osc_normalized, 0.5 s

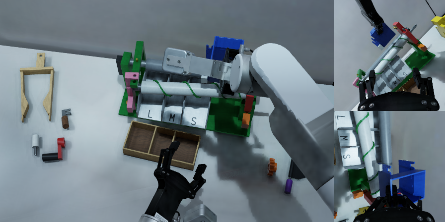R 670 -43 220, 56 21 -80, 82 -1 57, 3. L 486 5 171, 96 -29 -1, -23 -73 -64, 69. Camera 103 -15 1043, 48 8 -87, 15 -99 0

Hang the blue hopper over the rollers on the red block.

[0.007, -0.068, -0.043, -0.009, -0.015, -0.001, 1.00, 0.000, 0.000, 0.000, 0.000, 0.000, 0.000, -0.95]
